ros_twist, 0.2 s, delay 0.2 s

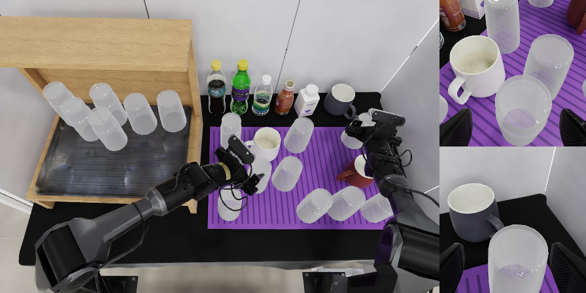R 444 -451 156, 85 -28 -44, -31 -95 0, 69. L 298 -86 177, 43 -61 -66, -81 -58 0, 70. Camera -1 -5 865, 46 0 -89, -1 -100 -1

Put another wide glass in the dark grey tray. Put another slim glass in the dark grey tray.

right_twist: {linear: {x: 0.001, y: -0.001, z: -0.002}, angular: {x: 0.00, y: 0.00, z: 0.00}}
right_gripper: {position: 0.070}
left_twist: {linear: {x: -0.002, y: -0.004, z: -0.003}, angular: {x: 0.00, y: 0.00, z: 0.00}}
left_gripper: {position: 0.070}
